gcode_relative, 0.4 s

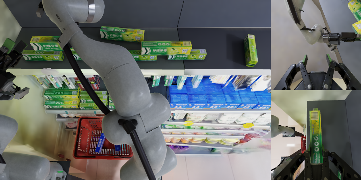R 495 99 606, 0 47 -88, 100 1 0, 40. L 309 147 775, 62 -65 43, 67 16 -72, 76. Camera -105 -222 1175, 51 0 -86, 0 -100 0

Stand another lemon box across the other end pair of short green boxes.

T1 G91 G1 X-0.3 Y0.8 Z-14.9 A0.5 B-0.1 C-0.2 S0.9
T2 G91 G1 X0.3 Y-0.3 Z0.1 A0.0 B0.0 C0.0 S75.9
